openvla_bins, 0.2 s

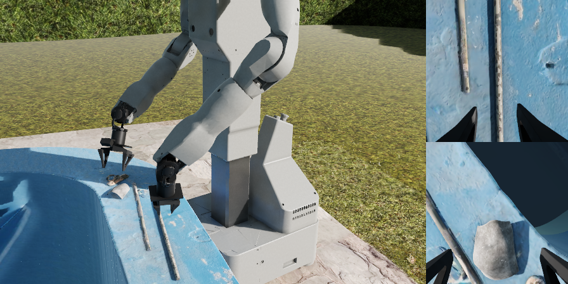R -396 98 1926, -14 99 -9, -95 -11 28, 84. L -155 225 1571, -8 77 63, 97 -8 21, 38. Base. Camera 884, 0 -94 -34

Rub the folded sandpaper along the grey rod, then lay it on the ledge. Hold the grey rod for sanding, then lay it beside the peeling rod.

126 127 129 128 128 129 241 130 130 121 126 126 127 108 128 128 128
